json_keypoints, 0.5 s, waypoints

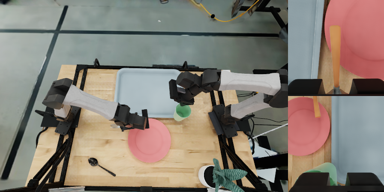R 47 -185 165, -8 38 -92, 100 0 -9, 3. L -45 123 82, 18 -15 -97, -98 -14 -16, 10. Camera -265 35 927, 43 -2 -90, 1 -100 2
{"right": {"points": [56.8, -230.6, 275.7, 35.4, -185.4, 166.0, 58.5, -185.4, 164.0]}, "left": {"points": [-66.2, 141.4, 198.2, -59.5, 120.8, 79.2, -30.3, 124.9, 83.9]}}

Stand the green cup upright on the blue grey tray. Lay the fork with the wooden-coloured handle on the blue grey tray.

{"right": {"points": [207.2, -234.4, 274.7, 201.4, -187.3, 164.0, 220.0, -194.4, 161.8]}, "left": {"points": [66.6, 94.1, 196.7, 95.3, 101.7, 80.0, 101.0, 120.4, 84.4]}}
